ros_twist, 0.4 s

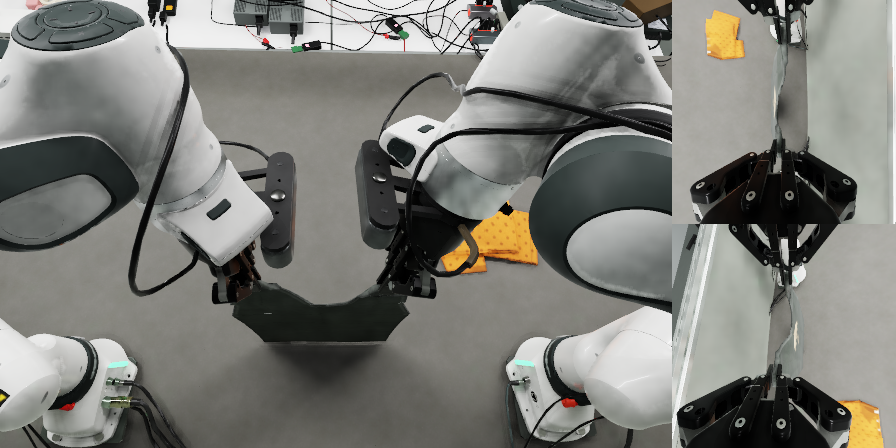R 81 -79 512, -31 27 -91, 95 4 -31, 11. L 87 101 500, -21 -15 -97, -98 -2 22, 11. Camera -49 4 1023, 39 -3 -92, -1 -100 3

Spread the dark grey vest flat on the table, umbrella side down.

right_twist: {linear: {x: -0.025, y: -0.002, z: -0.002}, angular: {x: 0.00, y: 0.03, z: 0.00}}
right_gripper: {position: 0.000}
left_twist: {linear: {x: -0.026, y: 0.002, z: -0.001}, angular: {x: 0.00, y: 0.02, z: 0.01}}
left_gripper: {position: 0.000}
